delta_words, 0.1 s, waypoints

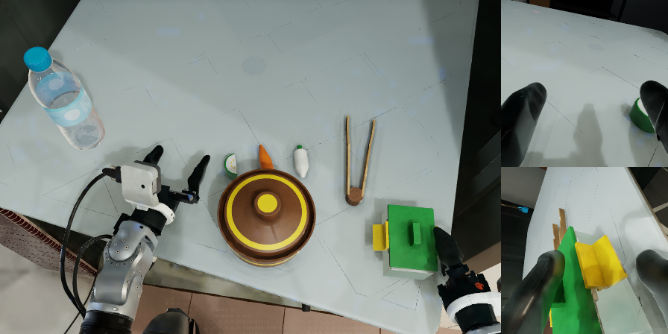R 282 638 177, -6 37 93, 42 85 -31, 50. L -111 622 318, 34 12 93, 93 -17 -32, 71. Camera 681, 0 90 44, 100 0 0

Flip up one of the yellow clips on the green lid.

R left 13 down 4 away 4 ccw 1 tipright 1 open 1 L right 0
